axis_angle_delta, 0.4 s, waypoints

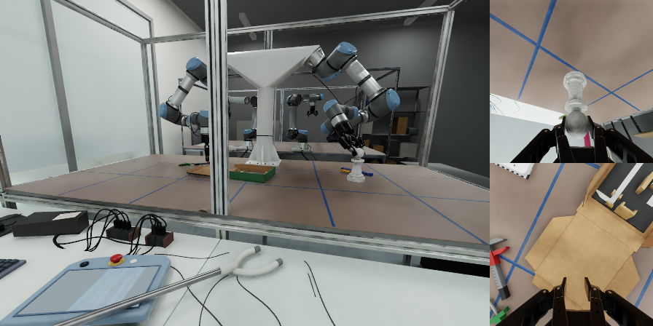R 386 -328 85, -1 0 -100, 90 44 -1, 40. L 615 544 191, 55 38 -74, -58 82 0, 49. Camera 1688 256 341, -95 -23 -20, -24 97 0

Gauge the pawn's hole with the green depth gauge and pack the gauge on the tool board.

right position: -6.5 -13.8 -2.7; rotation: 0.02 -0.02 1.00 19.8; gripper: 4.0
left position: 0.0 0.0 0.0; gripper: 0.9
